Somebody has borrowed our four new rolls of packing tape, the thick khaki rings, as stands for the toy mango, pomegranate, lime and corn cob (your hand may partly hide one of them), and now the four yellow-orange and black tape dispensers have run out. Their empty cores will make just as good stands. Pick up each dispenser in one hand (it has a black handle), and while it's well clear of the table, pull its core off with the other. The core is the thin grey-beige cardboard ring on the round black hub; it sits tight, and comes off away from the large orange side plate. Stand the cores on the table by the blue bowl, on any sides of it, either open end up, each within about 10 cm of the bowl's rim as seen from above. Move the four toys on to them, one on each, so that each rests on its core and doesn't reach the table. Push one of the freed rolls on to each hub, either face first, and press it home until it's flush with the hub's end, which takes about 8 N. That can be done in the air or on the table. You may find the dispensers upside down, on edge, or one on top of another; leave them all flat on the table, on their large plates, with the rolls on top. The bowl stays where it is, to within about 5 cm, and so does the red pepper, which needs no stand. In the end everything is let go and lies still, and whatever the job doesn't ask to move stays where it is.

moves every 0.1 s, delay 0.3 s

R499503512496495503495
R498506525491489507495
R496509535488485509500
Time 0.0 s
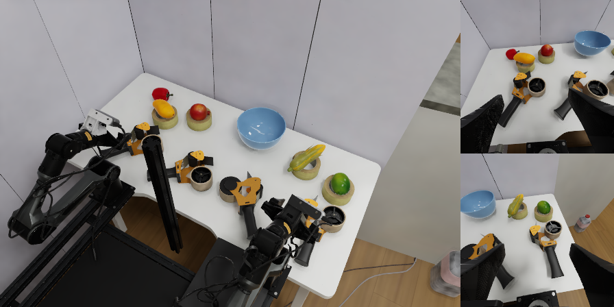C551 R552724384548556567579506438100 L409722460538554575588502453100

R493508539488484508500
R490509540489484507500
R487510540488483506500
R491506528493489504500
R488508527493490502500
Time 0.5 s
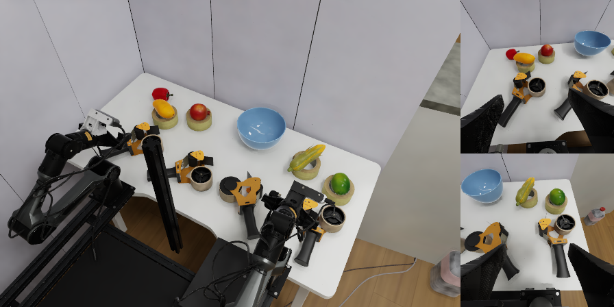C551 R549729395529572563588507452096 L409722460538554575588502453100

R487512528491490501500
R490509524493492500500
R487512524492491500500
R482515525491489500500
R483514523492490500500
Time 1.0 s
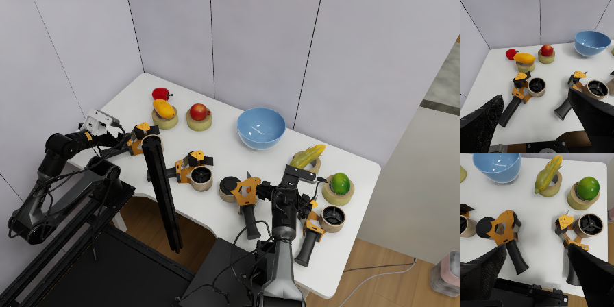C551 R543736406512583554594508468096 L409722460538554575588502453100

R481516521492489500500
R477520521492489500500
R477519519492489500500
R475521517492489499500
R474522515492489499500
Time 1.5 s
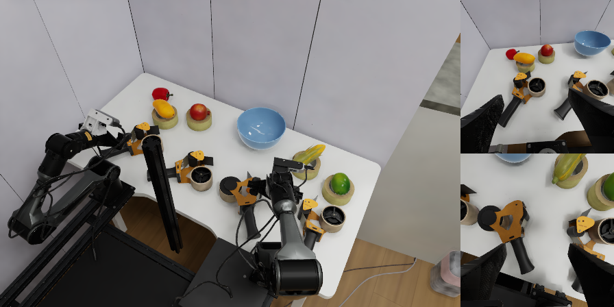C551 R535744413504590542598505481096 L409722460538554575588502453100

R474522514492490499500
R484514511496493499500
R486512508497494499500
R487510507497494499500
R487511506497494498500
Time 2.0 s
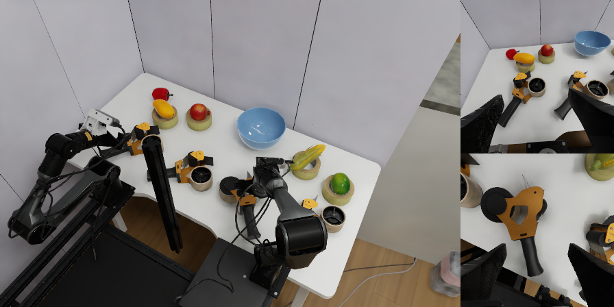C551 R525754417499596529600503494096 L409722460538554575588502453100

R488510506498495498500
R490508506498496499500
R492506506499496499500
R493505506499496499500
R492505505499497499500
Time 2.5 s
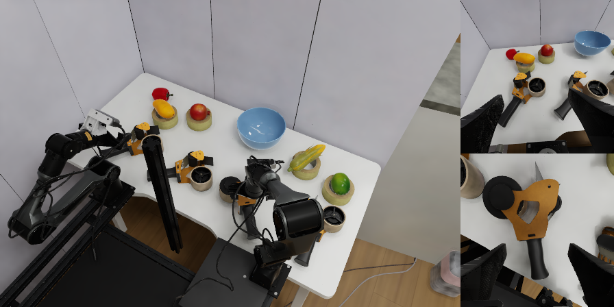C551 R520759417499597523600501500096 L409722460538554575588502453100

R493505505499497499500
R494504505500497499500
R496502505
R497500505
R499500505
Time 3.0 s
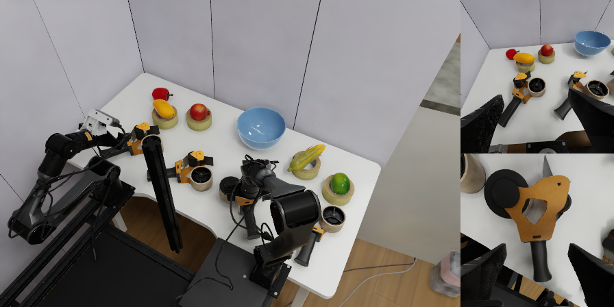C551 R518761417499598520600500504096 L409722460538554575588502453100

R499500504
R499499504
R500499504
R500499504
R500500503
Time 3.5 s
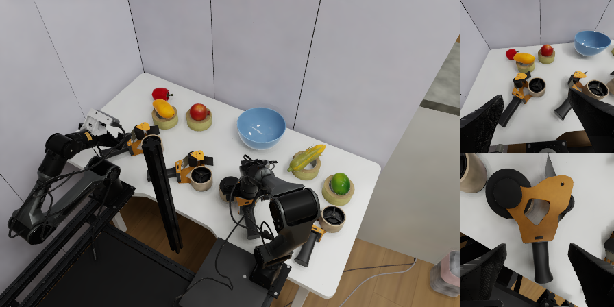C551 R517762418499598520600500505096 L409722460538554575588502453100

hold
hold
hold
hold
R499514502
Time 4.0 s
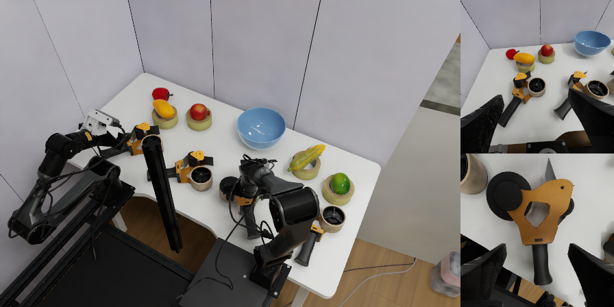C551 R517762419499598521600500505096 L409722460538554575588502453100

R499528505
R499525503
R501526500
R501526499500500501500
R502522498
R503520498
R503518498
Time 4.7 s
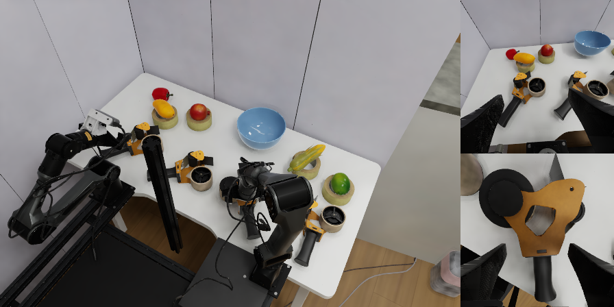C551 R516771421498597522600500507096 L409722460538554575588502453100

R503517498
R503513497
R503511496
R504511496
R504512495
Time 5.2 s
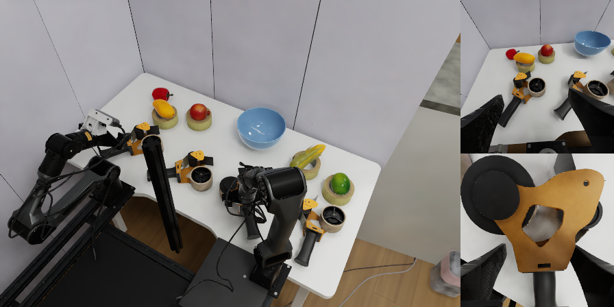C551 R516777422497597523600501507096 L409722460538554575588502453100

R504512495
R504512495
R504509495
R503506495
R503504495
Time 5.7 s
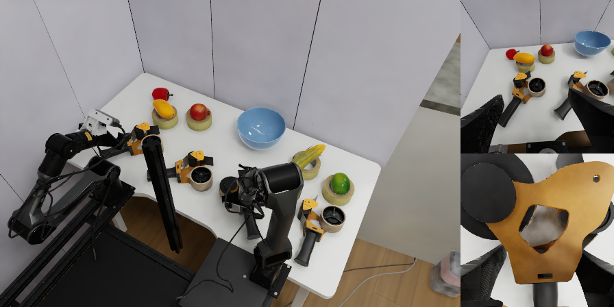C551 R516781423497597523600501507096 L409722460538554575588502453100

R504503494
R504503494
R503503494
R503502495
R502501497
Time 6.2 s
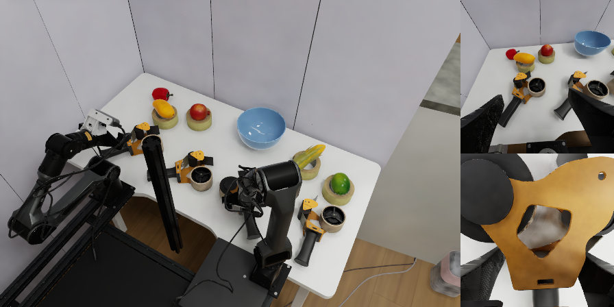C551 R516782423497597523600501507096 L409722460538554575588502453100

hold
hold
hold
hold
R500500500500500500460
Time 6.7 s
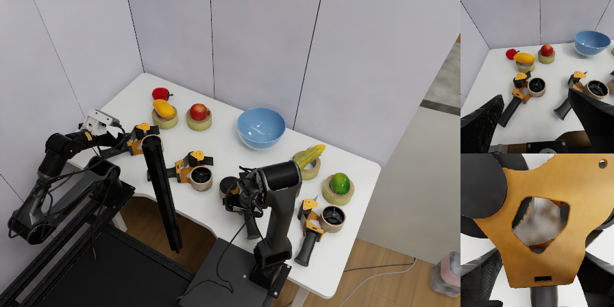C551 R517782421498598522600501506096 L409722460538554575588502453100

R500500500500500500460
R500500500500500500460
R500500500500500500467
R500500500500500500468
R500500500500500500468
R500485501
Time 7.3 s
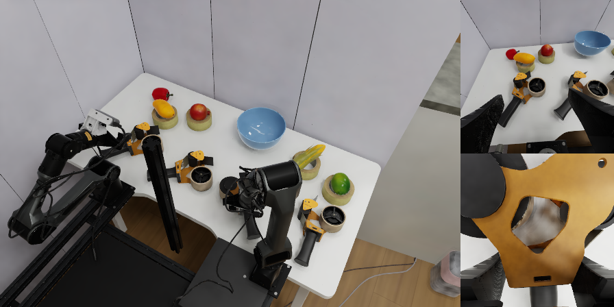C551 R517782421498598522600501506074 L409722460538554575588502453100

R499470501
R499470502
R496465506502503503490 L513494498494503495500
R494462509503506505490 L526488495488506490500
R493461510503510508490 L537482493484508485500
R492463509502513511490 L542478492482508483500
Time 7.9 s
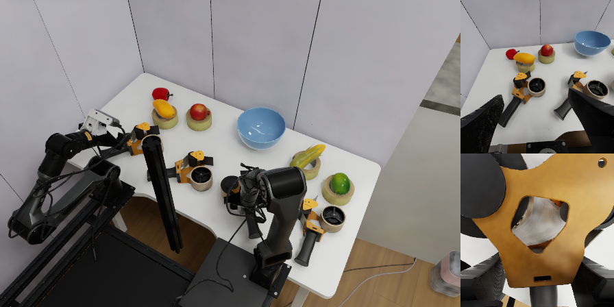C551 R518776419499598519600500505074 L410722460539555574588502453100

R492469509501516513490 L543476493482507483500
R491472509501518514490 L543475493481507483500
R489473511502518515490 L542475494481506483500
R488472512502519516490 L542475494480505483500
R488471513503519517490 L543474494479504484500
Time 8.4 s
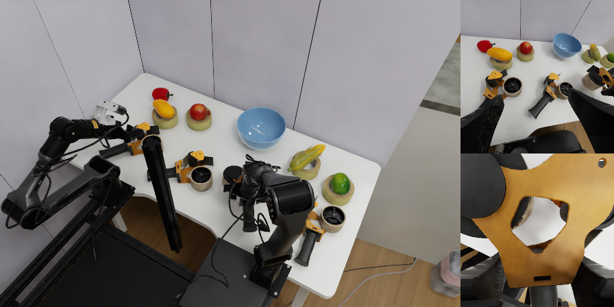C551 R516766420491598519598511486074 L425715457556562554580474447100

R487469514503519518490 L543474495479504485500
R487467515503518519490 L542475495479504486500
R486465515504517519490 L542476494478504487500
R486463516504516519490 L542476496477502487500
R486461517505516519490 L541475500478500488500
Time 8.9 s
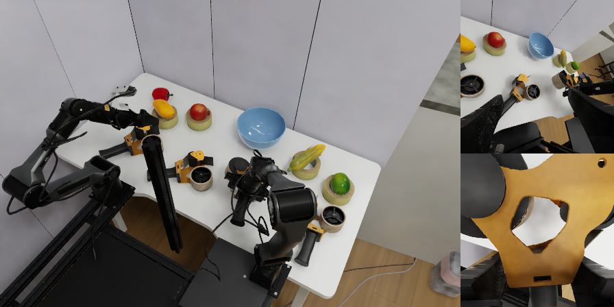C551 R513759422477595522587530461074 L441706455572562531568444453100

R487458517505516520490 L541476501478501489500
R487456517506516521490 L542476499477501489500
R487453518506515521490 L543477500476501489500
R487451518507514521490 L543477500476501489500
R488448518507513522490 L543478501476501490500
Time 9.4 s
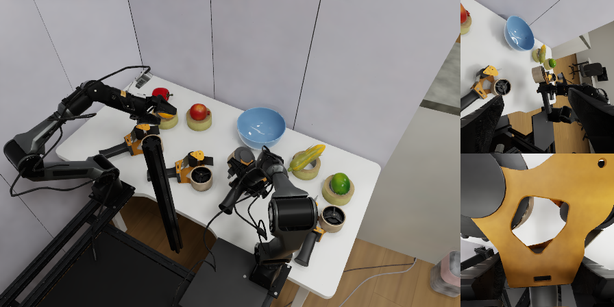C551 R509749426461587530566549443074 L458698454581558509558423474100

R488446518508512522490 L542478502475500491500
R489443517509511522490 L542480503475500491500
R490441516510511523490 L542482504475500492500
R492438515510510523490 L542484504475499493500
R492436514511509523490 L541484504475499493500
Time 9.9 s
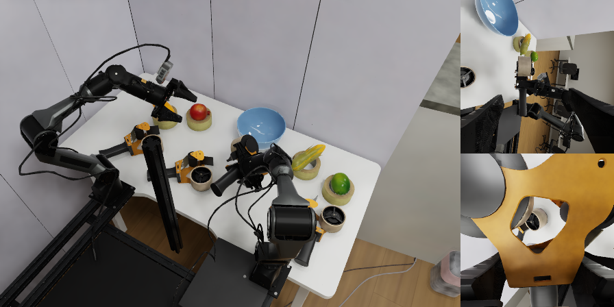C551 R506735431447574543538565434074 L475693456586549490550413502100

R493448510510506516490 L529487503483499495500
R494448508510505516490 L528489503483499495500
R495444507511505517490 L531489504482499495500
R496448506510504515490 L526491503484499496500
R496444505512504515490 L527492504483499496500
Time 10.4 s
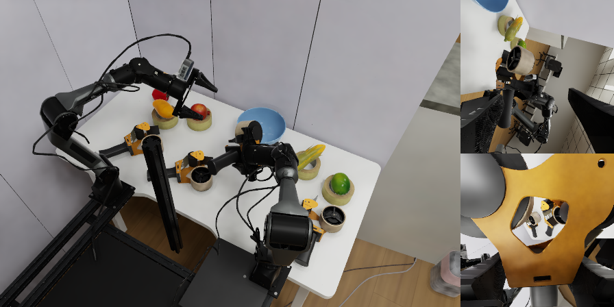C551 R505720436439556556511576436074 L489689458589539478544415528100

R497444503512503515490 L527492504483499496500
R497444502512503515490 L527492504484499496500
R496454501510501511490 L518493503489499497500
R496458499510500509490 L514494502491500498500
R496460498509500509490 L513494502491500498500
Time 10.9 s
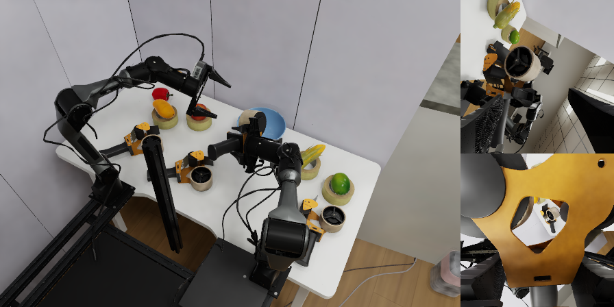C551 R506706439436540565491581441074 L501689460591531472541422547100

R496460498510500508490 L514495501491500498500
R496460498510500508490 L512495500492500498500
R496463497509499507490 L510494499493500498500
R496465497509499506490 L509494500494500498500
R495465496509499506490 L509494500494500498500
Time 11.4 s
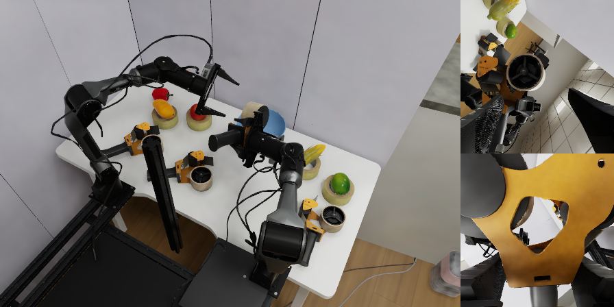C551 R506700439435532569482582445074 L506689461591527470540427556100

R495465496509499506490 L509495500495500498500
R496465496509499505490 L509495500495500498500
R496468497508498504490 L506494500496500498500
R496472496508498503490 L504494500497500498500
R495474496507498503490 L503494499
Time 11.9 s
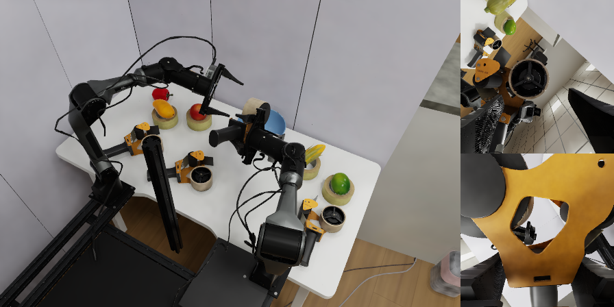C551 R507696440435526571476582448074 L509690462592525468540431560100

R495476496507498503490 L502494499
R495476496507498502490 L502494499
R495476496507498502490 L502494499
R495480496506498502490 L501495499
R496487497504498501490 L501497499
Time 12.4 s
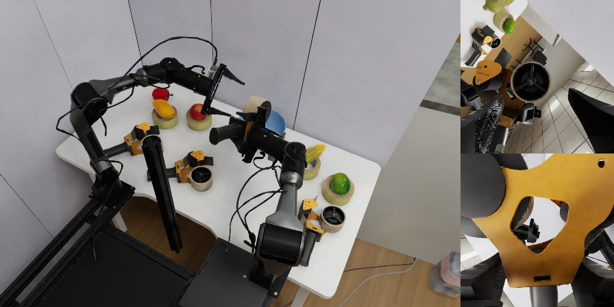C551 R507693440435524572475582449074 L509689462592524468539431561100

R498494498
hold
hold
hold
hold
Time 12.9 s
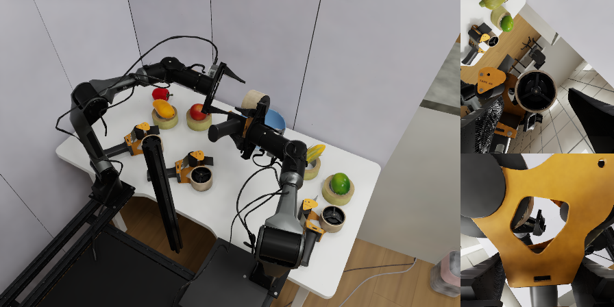C551 R505688439433520572474584453074 L510688462592522468538432562100

L510501495
L518501491499500501500
L517501493
L515501493
L513501493
L513501493
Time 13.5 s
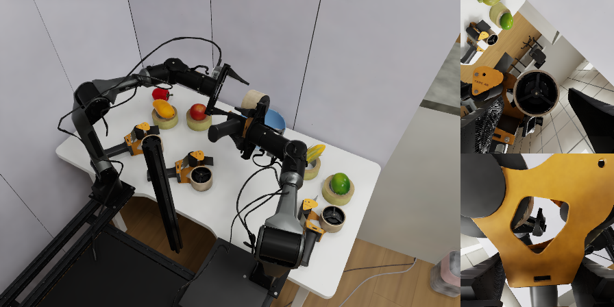C551 R505688439433520572475584453074 L514688459592522467539433563100

L508501496
L507502497
L506502497
L507502496
L507501496
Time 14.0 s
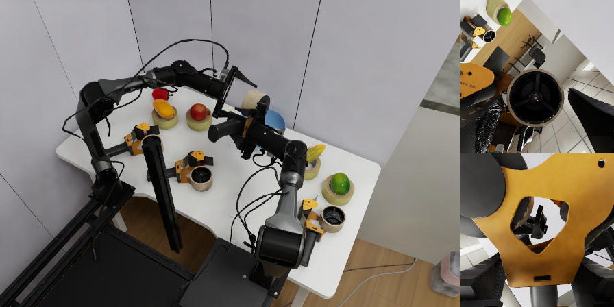C551 R506688439433520572475585453074 L519687456592522467539433564100

L507501496
L506501497
L503502499
L501502501
L500502501
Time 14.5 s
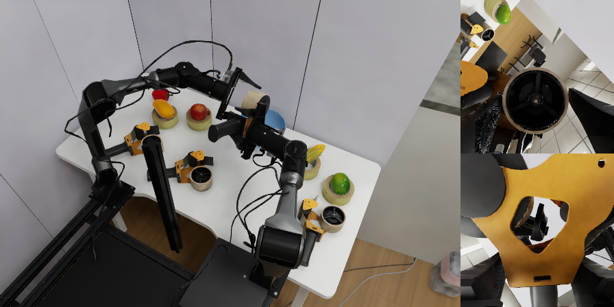C551 R506688439433520572475585453074 L522687454592522467539433564100

L500502501
L500502501
L500502501
hold
hold
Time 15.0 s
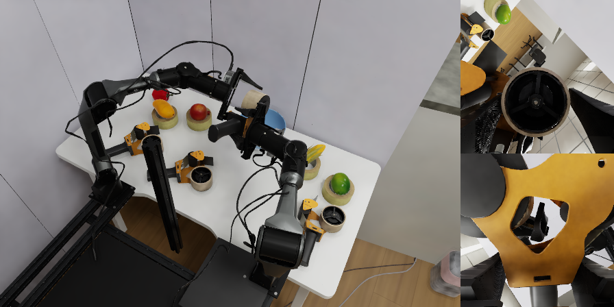C551 R506688439433520572475585453074 L522687454592522467539433563100

hold
L500500500499500500466
L500500500499500500466
L500500500500500500480
L500500500499500500483
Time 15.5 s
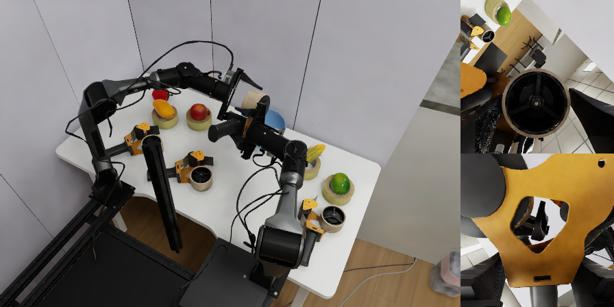C551 R506688439433520572475585453074 L522688454592523468539433563086

L500500500499500500483
L500500500500500500483
L493501505
L487502509
L481503513
L477503517
R502500503 L479503520
R505500504500503500490 L481503520
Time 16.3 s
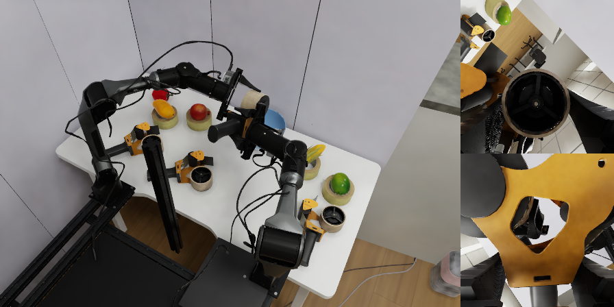C551 R504688438431520570475584452074 L520688454591522466540433563084

R505500504500503500490 L483503519502497500490
R504500504 L485503517502497500490
R504500503 L486502516
R503500503 L487502515
L488501511
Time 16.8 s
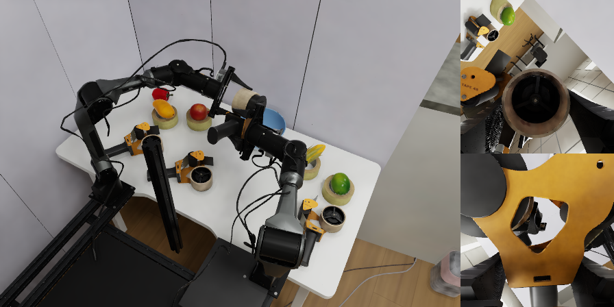C551 R504688438431520570476584452074 L515688458591522465540434563084

R495501497 L488499504
R495501496 L490497500
R495501497 L493496499
R496501498 L495495498
R497501498 L495496498
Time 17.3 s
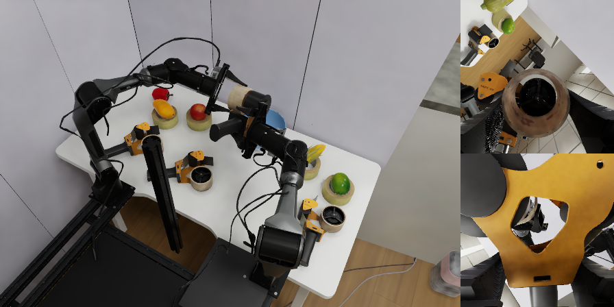C551 R507688440434520573474585454074 L512690464592523469538434564084

R497501498 L495496498
R498501499 L495495498
L496496498
L498498498
hold
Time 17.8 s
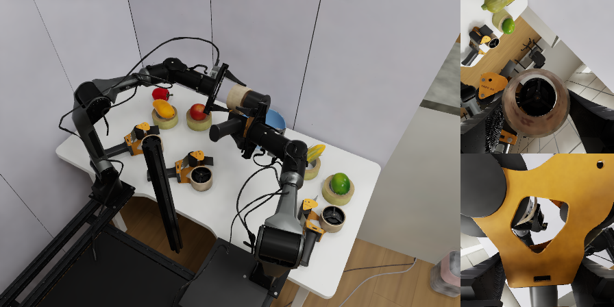C551 R506688439434520572474585453074 L511690463592523469538433564084

hold
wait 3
L491501511501501500490
L481503521502501500490
L480508526507501501490
L485514524512502502490
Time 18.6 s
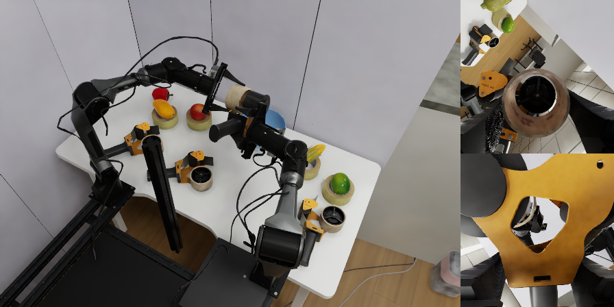C551 R506688439433519572474585453074 L510689464592523468539433563084

L493521521517504504490
L498525520521505505490
L501528521523505505490
L502529522524505505490
L502530522524506505490
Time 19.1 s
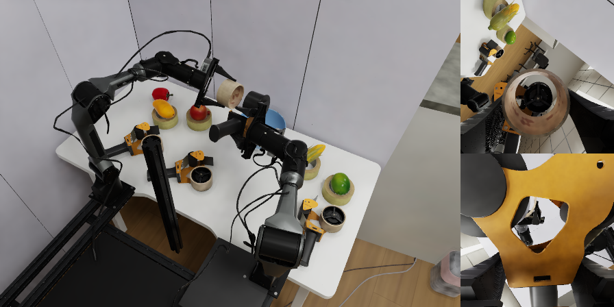C551 R506688439433520572474585453074 L503693473590530469542424549084

L502530523524507506490
L501529525524507506490
L500529526524507506490
L499529526524508506490
L499529526524508506490
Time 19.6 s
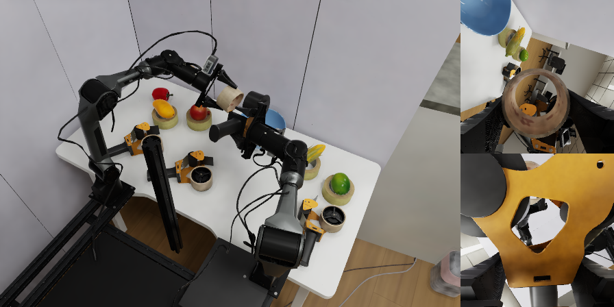C551 R506688439433520572474585453074 L503704480585545473551416518084

L498528526524509506490
L497528526523509506490
L496527528523509506490
L496527529523509507490
L496527530523510507490
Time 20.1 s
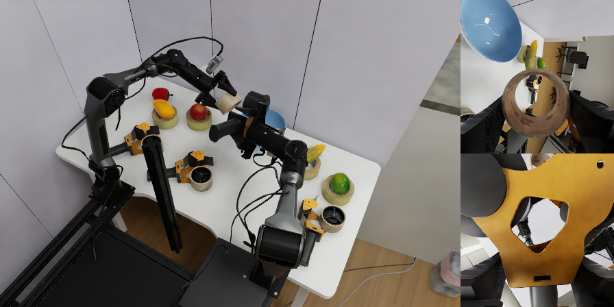C551 R506688439433520572474585453074 L502715488577559477557419484084

L495527530523511507490
L494526531523511507490
L494525531522511508490
L493525531522512508490
L493524531521512508490
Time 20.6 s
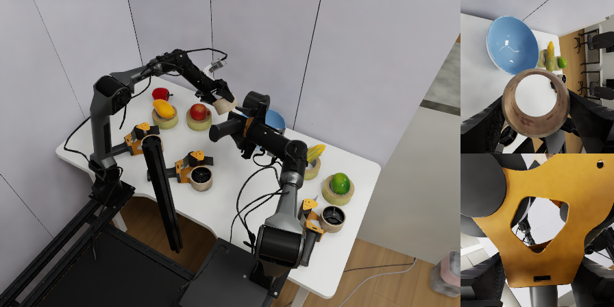C551 R506688439433520572474585453073 L499725497568571484557434451084

L492524531521513508490
L492524531521513508490
L494525533520513509490
L497526535520513509490
L503528538518512508490
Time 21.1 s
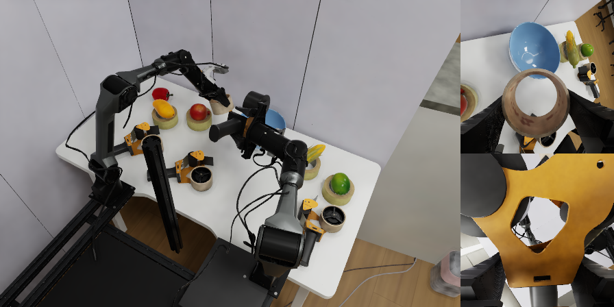C551 R506688439433520572474585453073 L495734506558581492550457425084

L507530539516512508490
L508526533513509506490
L510527531511507505490
L513529530510507505490
L516531533511507505490
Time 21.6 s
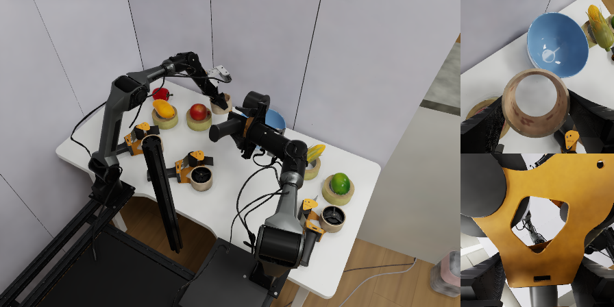C551 R506688439433520572474585453073 L496745519548588500538480410084

L511523524508505504490
L510526519507504503490
L512530518507505503490
L514536519508505503490
R496506509496503502490 L512539517507504503490
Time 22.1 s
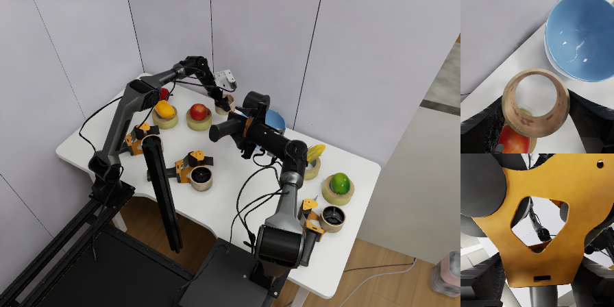C551 R506688439433520572474585453073 L499756529543590505531491405084

R492511517493505504490 L510537514506503502490
R493513521491507505490 L509532511505503501490
R499511519492507504490 L508521509505502500490
R500509517493507503490 L507515506504501500490
R499507515494506503490 L506511505503500500490
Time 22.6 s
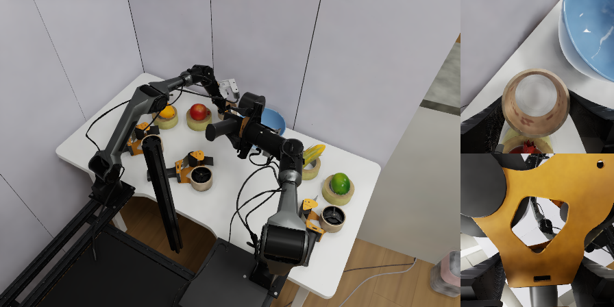C551 R502691442433522571472581449073 L502771533540592507525497403084

R499505514495505502490 L505510504
R501503513496505502490 L505510503
R501500511498505501490 L505509503
R501499510498504501490 L505508503
R501498510498504501490 L504509502
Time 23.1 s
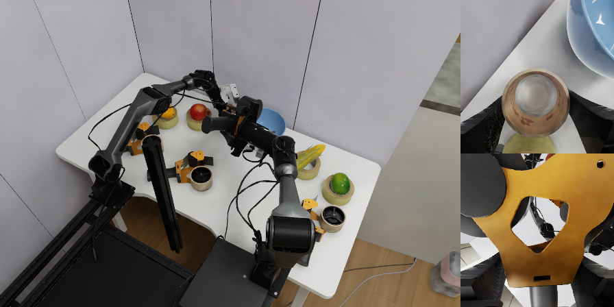C551 R500696447436526572465574442073 L502776534539592508524498403084

R501499510498504501490 L504510501
R501498509499504500490 L503510501
R502496506501503499490 L504508501
R503495504502502499490 L504506500
R504494503502502498490 L504505500
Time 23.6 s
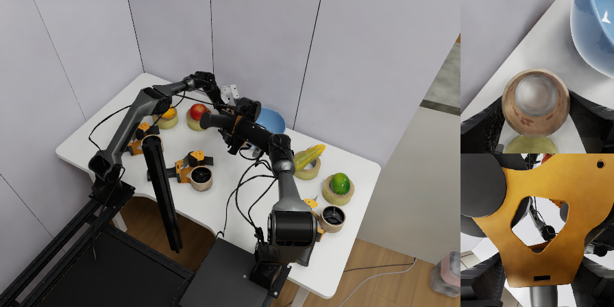C551 R499698450437528573461569440073 L502777535539591509524500403084

R504494503502502498490 L504504501
R504494503 L504504501
R503495502 L503504500
R502497501 L502502501
hold
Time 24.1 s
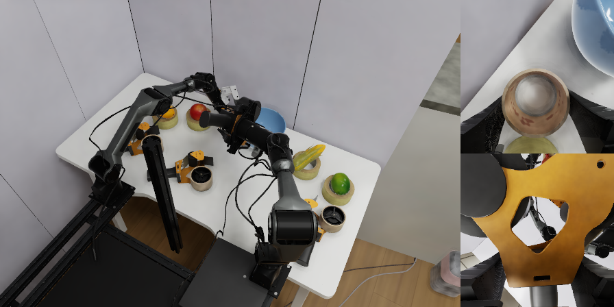C551 R499697451438527574460570441073 L503778535539591509524500403084

hold
hold
hold
hold
L500499501501500499514
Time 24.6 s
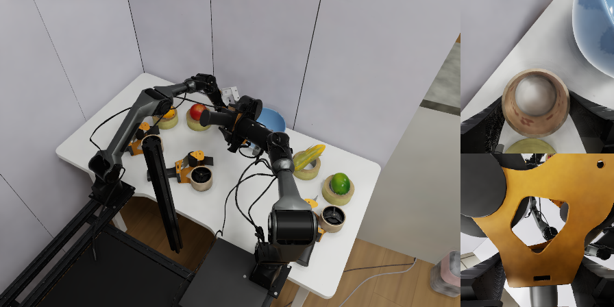C551 R500697451439528574460571441073 L503779535539591510524500403084

L500499501501500499514
L500500500500500500510
hold
L499499498
L499499499
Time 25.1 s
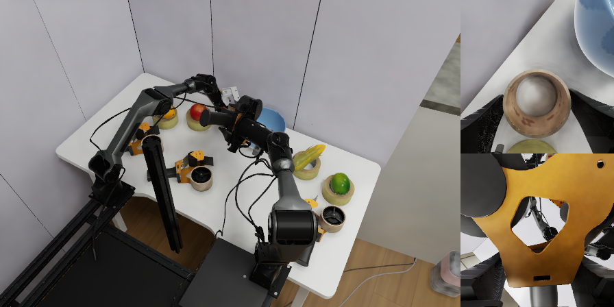C551 R500697451439528574460571441073 L504779535540591511524501403096

L499482498
L499466497
L500449494498497497500
L500439491497494495500
L500436483494491493500
L500437477491488491500
L499439468487486489500
